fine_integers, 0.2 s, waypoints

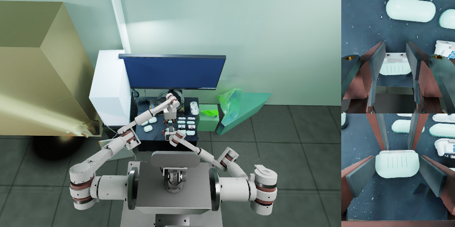R 494 16 15, 64 6 -76, 9 -100 0, 61. L 525 17 21, -14 -2 -99, 11 -99 1, 31. Camera -157 19 1339, 51 0 -86, 1 -100 1
49381,1552,1507,-29157,-1282,-10703,6137,52470,1704,2100,31154,1635,-2150,3128

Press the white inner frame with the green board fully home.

49377,1553,1507,-29152,-1259,-10702,5184,52182,1688,2113,31245,1667,-2155,3185
